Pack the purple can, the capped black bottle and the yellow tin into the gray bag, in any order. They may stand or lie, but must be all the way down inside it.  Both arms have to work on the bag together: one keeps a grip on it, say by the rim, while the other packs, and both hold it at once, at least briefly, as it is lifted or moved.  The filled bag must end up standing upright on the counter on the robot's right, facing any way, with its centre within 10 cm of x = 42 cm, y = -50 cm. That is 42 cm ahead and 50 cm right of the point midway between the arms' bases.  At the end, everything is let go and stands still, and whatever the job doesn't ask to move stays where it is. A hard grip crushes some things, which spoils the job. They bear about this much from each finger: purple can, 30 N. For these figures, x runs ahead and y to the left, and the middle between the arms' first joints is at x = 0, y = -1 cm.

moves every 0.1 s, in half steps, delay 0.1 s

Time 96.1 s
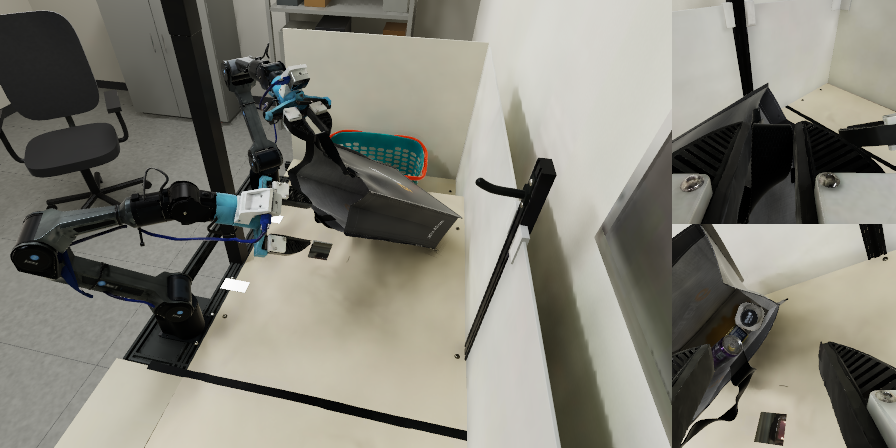C542 R483642405586544524495555416072 L492609447550521416414500449025

R491514485515514513495 L531438492495504497490
R491514485515514513495 L537432489
R491512483515514513500 L542424488
R493512483517514513500 L538418484
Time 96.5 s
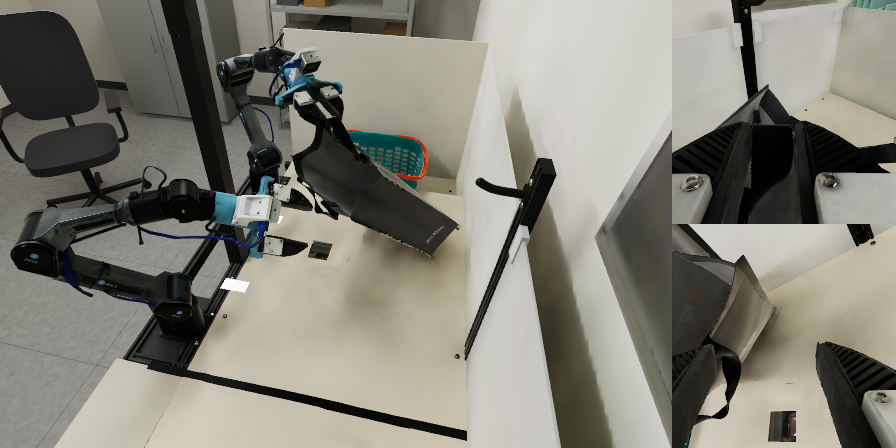C542 R482642403586546522486562423067 L498600447549520415413500450025

R493512485519516513500 L531412480
R492512489521514512500 L526412477
R492510491523514514500 L522414467494500499490
R492508491521514512500 L521414459493498497490
